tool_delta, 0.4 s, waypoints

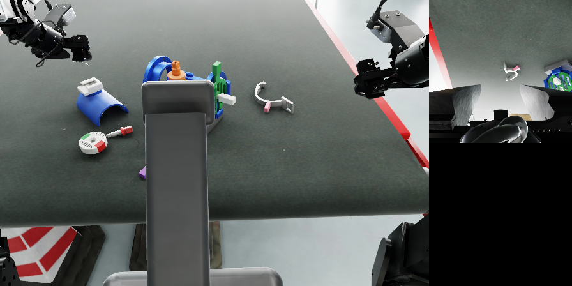R 273 304 488, -19 77 62, -95 1 -30, 59. L -350 373 762, 27 70 66, -95 7 31, 63. Camera 507, -1 66 75, 100 1 0

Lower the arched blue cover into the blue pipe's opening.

R500500500500500500501 L547494497537489541501
